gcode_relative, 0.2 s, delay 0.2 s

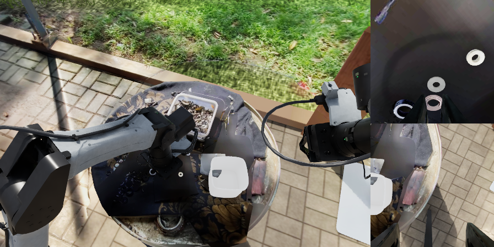R 280 -282 258, 41 5 -91, 16 -99 2, 59. L 291 60 28, -1 0 -100, -66 -75 0, 15. Camera 19 -24 696, 55 4 -83, 8 -100 0

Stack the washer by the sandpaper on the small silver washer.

T1 G91 G1 X0.0 Y0.0 Z0.0 A0.0 B0.0 C0.0 S60.1
T2 G91 G1 X1.9 Y-2.7 Z-3.3 A0.0 B0.0 C0.0 S9.3
